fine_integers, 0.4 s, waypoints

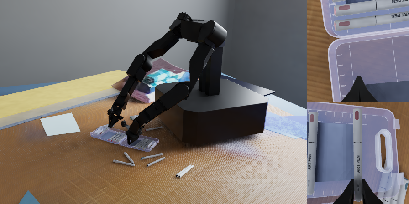R 552 -116 50, 52 22 -83, 67 -70 23, 11. L 483 96 15, 30 -31 -90, -79 -61 -6, 0. Camera 908 1682 881, -32 -88 -34, -94 35 0
55241,-11560,5038,27431,12061,9199,1087,48285,9601,1544,26218,-13092,6326,0

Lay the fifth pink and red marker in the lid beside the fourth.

54522,-10536,4346,27222,12284,9237,0,47729,9809,1058,26403,-13044,5888,0
